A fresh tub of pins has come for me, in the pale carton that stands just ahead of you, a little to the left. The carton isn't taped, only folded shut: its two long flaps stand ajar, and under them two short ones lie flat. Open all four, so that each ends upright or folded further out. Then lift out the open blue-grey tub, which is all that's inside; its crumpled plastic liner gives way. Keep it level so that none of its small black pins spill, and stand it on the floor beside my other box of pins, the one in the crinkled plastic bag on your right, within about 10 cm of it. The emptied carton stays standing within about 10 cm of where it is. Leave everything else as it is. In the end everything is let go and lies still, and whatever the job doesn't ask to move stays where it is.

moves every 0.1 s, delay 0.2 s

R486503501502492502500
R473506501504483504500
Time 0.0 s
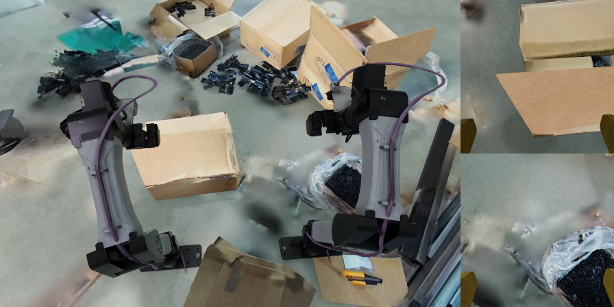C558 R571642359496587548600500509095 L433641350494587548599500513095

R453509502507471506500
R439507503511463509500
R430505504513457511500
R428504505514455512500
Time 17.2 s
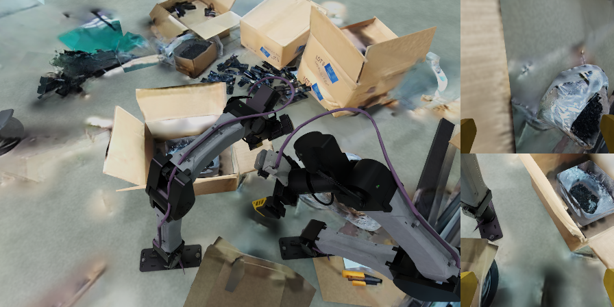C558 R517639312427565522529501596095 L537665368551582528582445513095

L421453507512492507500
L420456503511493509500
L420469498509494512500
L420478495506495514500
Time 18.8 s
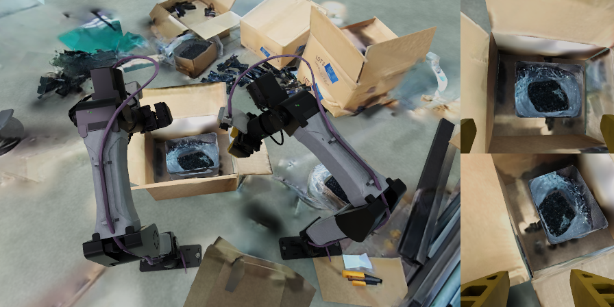C558 R498644348436576513516496599045 L439633360505580559595478522095

R450545508504483494500 L470496495500508509500
R451546508505486494500 L486499500499507505500
R455544509505488495500 L497502502498505502500
R458543510505489495500 L499502502498503501500
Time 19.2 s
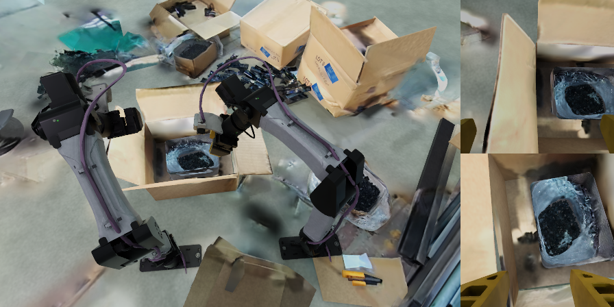C558 R483656353441580503497495600045 L423630355496578562597489520095

R472527509504493497500 L498501502
R484511507504496499500 L498501503
R493499505504498501500 L498501502
R495495504503498501500 L498501501
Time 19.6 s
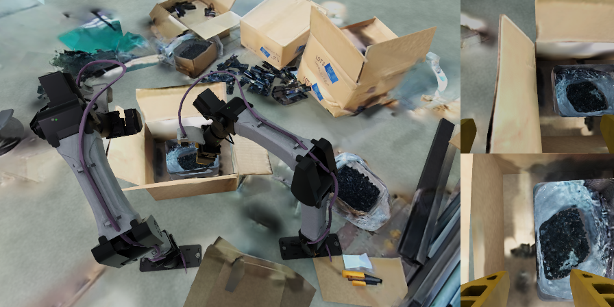C558 R472670354446584499487493599045 L423630355497579562598491517095

R496496502
R496497501
R498501499
R499504498
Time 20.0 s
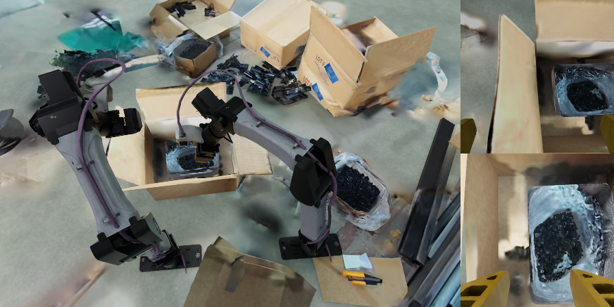C558 R471669356445583501486490599045 L423630355497579561598491517095

R499505498
R500504498
R500503499
hold
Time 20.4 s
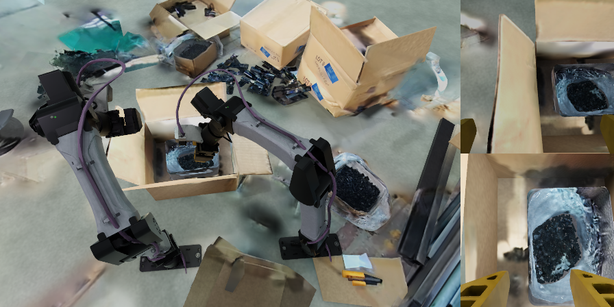C558 R471669356445583501485489598045 L423630355497579561598491517095

hold
hold
hold
R496515499
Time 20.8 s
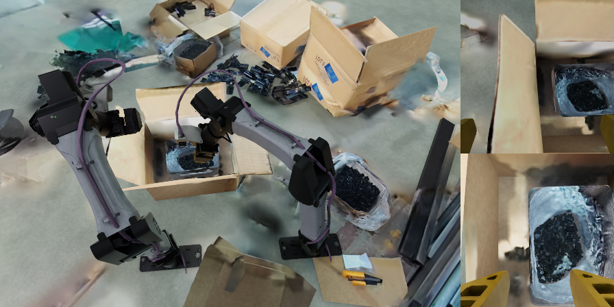C558 R471669356445584500485490598045 L423630355497579561598491517095

R493530497
R488551496
R486563496
R485556501
R485547505502502502500
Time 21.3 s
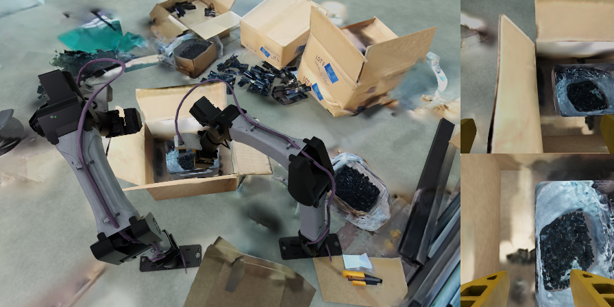C558 R469679353447585498483492598045 L423630355497579561598491517095

R486535508503502503500
R488530508503502503500
R490531505502502503500
R492534503
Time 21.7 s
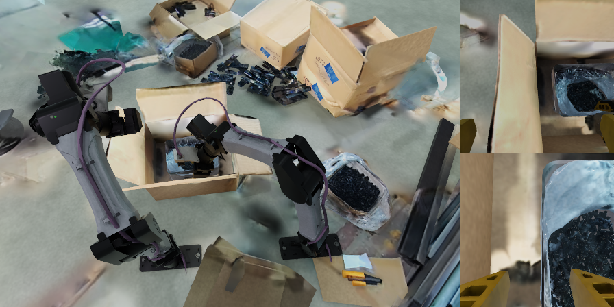C558 R466694353447585498483492598045 L423630355497579561598491517095

R495525502
R497515502
R499505502
R500503502
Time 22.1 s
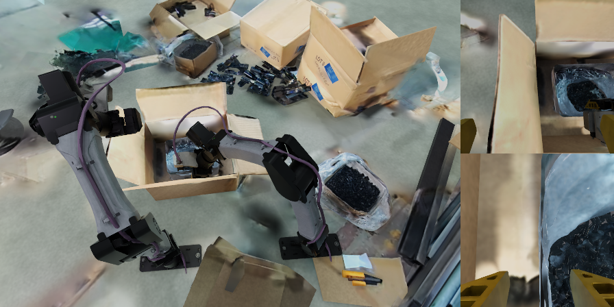C558 R464702353447584498483491598045 L423630355497579561598491517095

R502504500
R503504499
R502502499
hold
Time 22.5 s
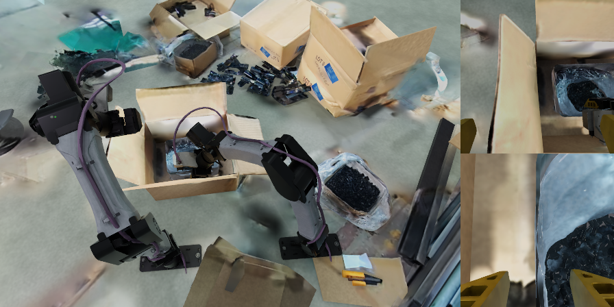C558 R463703354445584499484490598045 L423630355497579561598491517095

R500498501
R500498501
R500498500
hold
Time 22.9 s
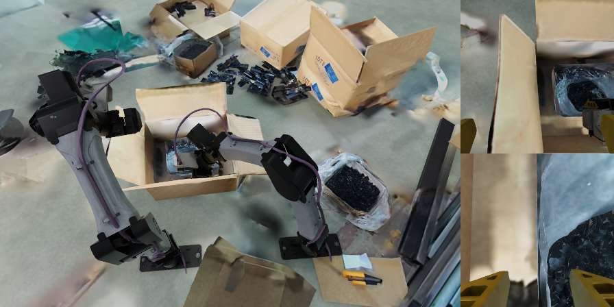C558 R463704353446584499485491598045 L423630355497579561598491517095

hold
hold
hold
R500498500
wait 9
R500499500500500500460
R500499500500500500460
R500498500500500500476
hold
hold
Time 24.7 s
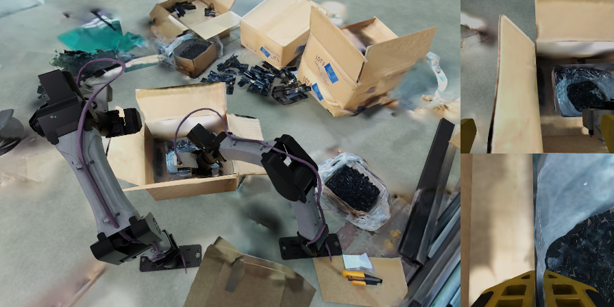C558 R463704354446584500485491598003 L423630355497579561598491517095

hold
R500486500
R500474500
R500454500
R499437501
R496415504503500504498
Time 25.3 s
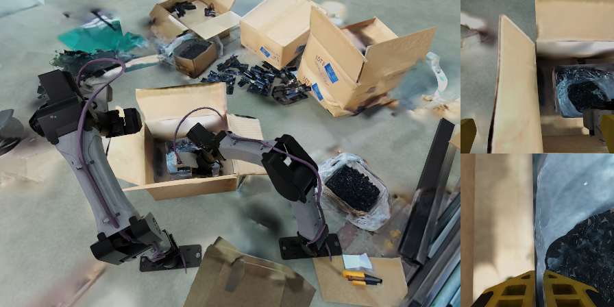C558 R464703353448585498485493599003 L423630355497579561598491517095

R492398507505500506498
R497391507506501507498
R506394504505502506498
R530410500503506503498
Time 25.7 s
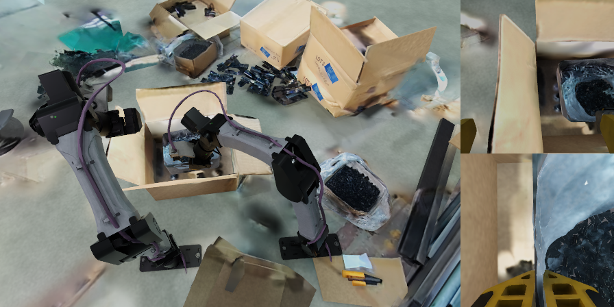C558 R464683353450586496485495599003 L423630355497579561598491517095

R549424498501510501498
R570448502500519500498
R581461508501526501498
R583475516504531502498
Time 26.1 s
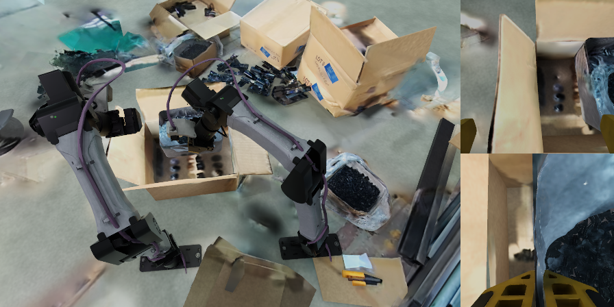C558 R471657353448585500490493599003 L423630355497579561598491517095

R580483524505532503498
R573491537506533503498
R569494546507533503498
R568495551508533503498
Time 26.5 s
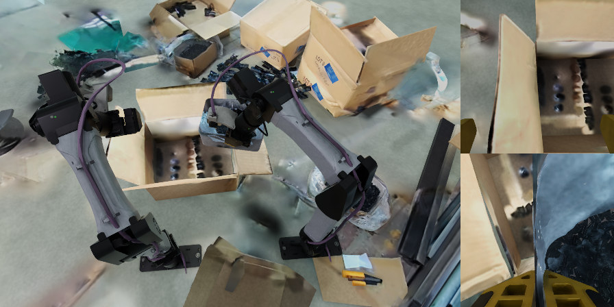C558 R501650355452587514521496598003 L423630355497579561598491517095

R568494552509532502498
R569491552510532502498
R570490551511532501498
R572490551511532500498
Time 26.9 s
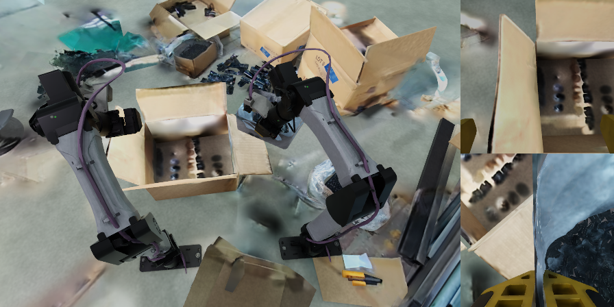C558 R525652366462588528554497584003 L423630355497579561598491517095

R574491551511532499498
R572504551510532499498
R569516553509531498498
R548540546509521498498
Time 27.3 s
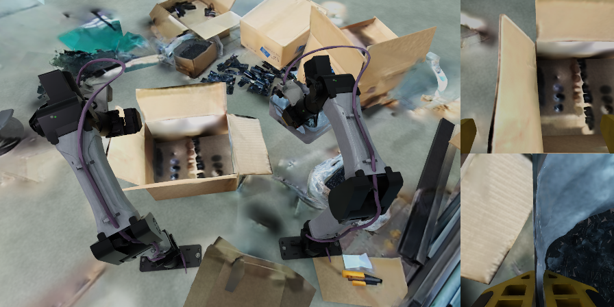C558 R548652377474588541580496560003 L423630355497579561598491517095

R531560537508512498498
R515561529509505498498
R508546528512502498498
R507515533516502498498
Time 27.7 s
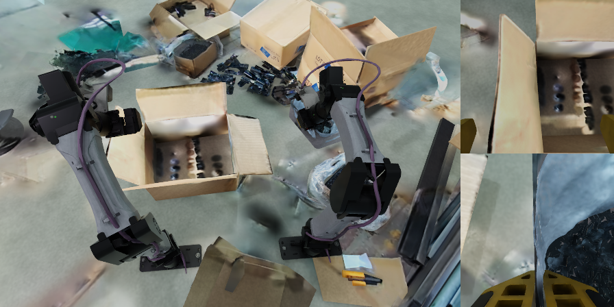C558 R562670382485590541591497542003 L423630355497579561598491517095

R507495535518502498498
R506485533516501498498
R505486528514501498498
R505489522511501498498
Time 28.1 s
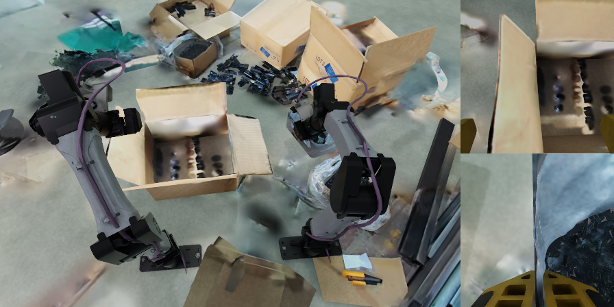C558 R562681383485589543591496541003 L423630355497579561598491517095

R505490520510501498498
R504491518509501498498
R503493514507501498498
R503494510505500499498
